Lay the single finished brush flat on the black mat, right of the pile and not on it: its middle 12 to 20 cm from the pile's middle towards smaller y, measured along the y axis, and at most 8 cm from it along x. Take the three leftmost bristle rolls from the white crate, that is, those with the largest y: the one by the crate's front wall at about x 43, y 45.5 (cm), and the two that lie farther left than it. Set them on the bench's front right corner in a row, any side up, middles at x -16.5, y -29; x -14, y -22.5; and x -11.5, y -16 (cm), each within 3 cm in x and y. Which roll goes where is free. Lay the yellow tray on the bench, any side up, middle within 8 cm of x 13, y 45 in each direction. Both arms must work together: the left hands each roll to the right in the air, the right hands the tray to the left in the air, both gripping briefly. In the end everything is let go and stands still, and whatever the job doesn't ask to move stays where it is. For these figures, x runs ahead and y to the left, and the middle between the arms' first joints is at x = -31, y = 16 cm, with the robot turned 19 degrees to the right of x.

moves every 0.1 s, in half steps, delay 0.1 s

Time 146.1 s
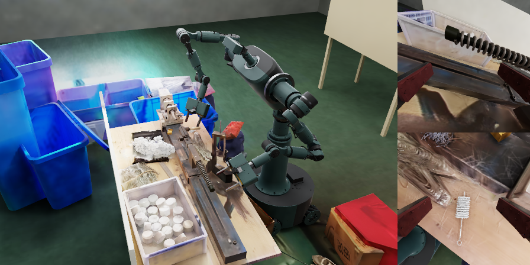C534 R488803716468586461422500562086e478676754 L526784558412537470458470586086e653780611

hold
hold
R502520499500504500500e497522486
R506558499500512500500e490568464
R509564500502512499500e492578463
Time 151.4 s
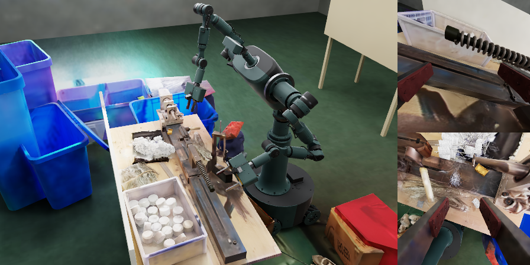C534 R486770703473591470444510582050e510637755 L526784558412537470458470586086e653780611

hold
hold
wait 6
R498502501e495502503
R496510500e487510500
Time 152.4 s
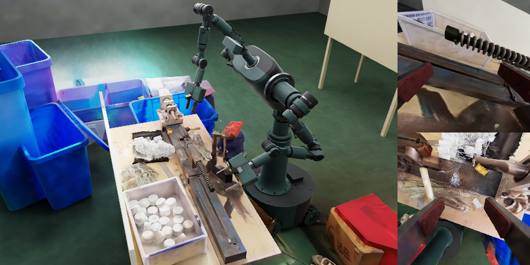C534 R486771704472591471444509582052e509638754 L526784558412537470458470586086e653780611

R492520497497498504500e477518494
R487528500497496508500e466528491
R485536501498496510500e458538488
R485544501496498509500e448548487
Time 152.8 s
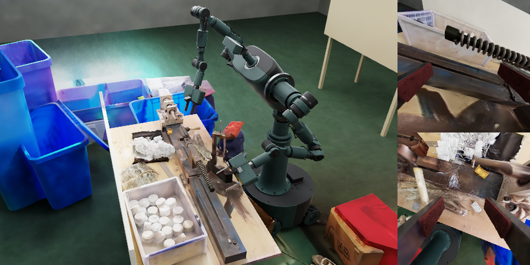C534 R483777703467589467441508581052e501645752 L526784558412537470458470586086e653780611

R487548505497498511500e443558487
R488550507498496513500e443566487
R491552509496496514500e445574486
R498554513497496515500e445584486
